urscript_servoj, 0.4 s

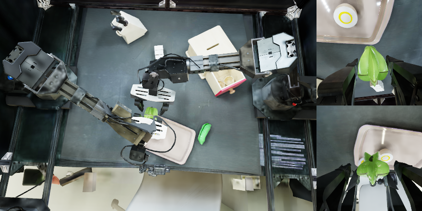R joints 2 31 -17 20 72 96, -104 41 106, -33 4 -94, -14 -99 0, 60. L joints -28 25 -5 19 76 65, -137 46 96, 34 -7 -94, 16 99 -1, 43. Camera -293 6 912, 25 1 -97, 5 -100 0
servoj([0.0352, 0.5428, -0.3044, 0.3510, 1.2622, 1.6722]) # right
rq_move(0) # right
servoj([-0.4964, 0.4421, -0.0830, 0.3360, 1.3325, 1.1271]) # left
rq_move(73) # left

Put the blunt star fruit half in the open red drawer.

servoj([0.0362, 0.5471, -0.2999, 0.3514, 1.2614, 1.6725]) # right
rq_move(175) # right
servoj([-0.4965, 0.4421, -0.0831, 0.3349, 1.3324, 1.1271]) # left
rq_move(255) # left
